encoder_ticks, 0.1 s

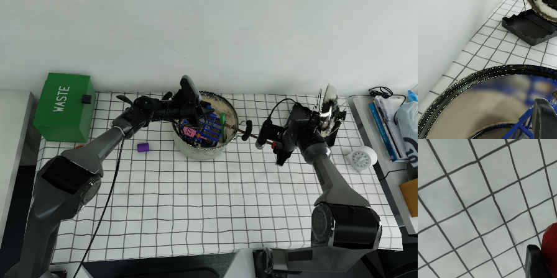R joints -7 91 -60 -10 48 -67, 334 -374 133, 25 -17 -95, 86 -42 30, 29. L joints -31 130 -104 -84 36 95, 451 -142 181, 29 -88 -38, -94 -33 5, 18. Camera -1 12 864, 44 -19 -88, -10 -98 16
1973,3079,1361,1940,2598,1285,29,1692,3522,859,1097,2462,3132,18

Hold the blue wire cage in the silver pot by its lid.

1990,3089,1357,1932,2587,1295,0,1691,3520,861,1089,2458,3135,0
